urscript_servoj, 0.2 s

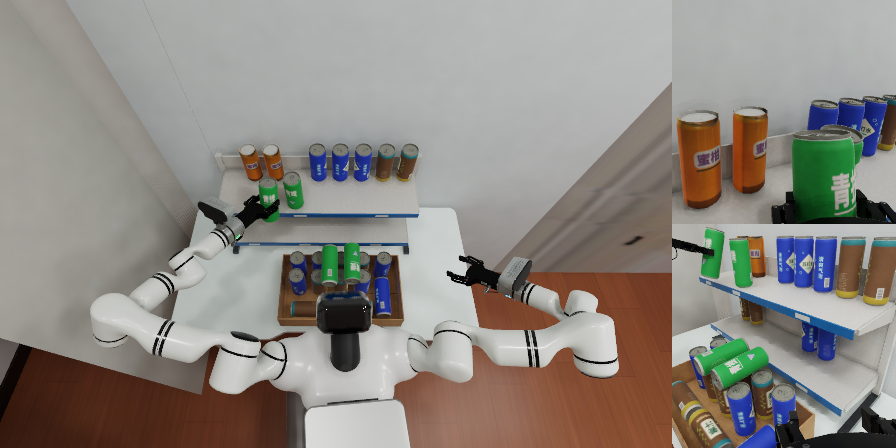R joints -26 21 -125 -86 20 -69 49, 270 -364 328, 61 61 -50, 71 -71 0, 62. L joints -26 -31 133 108 119 -12 -222, 484 212 417, 79 -54 -30, -53 -84 11, 56. Camera -150 29 1319, 51 -2 -86, -5 -100 0
servoj([-0.4458, 0.3646, -2.1768, -1.4991, 0.3526, -1.2007, 0.8552]) # right
rq_move(0) # right
servoj([-0.4555, -0.5357, 2.3158, 1.8877, 2.0801, -0.2061, -3.8792]) # left
rq_move(23) # left

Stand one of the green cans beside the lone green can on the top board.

servoj([-0.3021, -0.7940, 2.1435, 1.8236, 2.0679, -0.2022, -3.6247]) # left
rq_move(190) # left
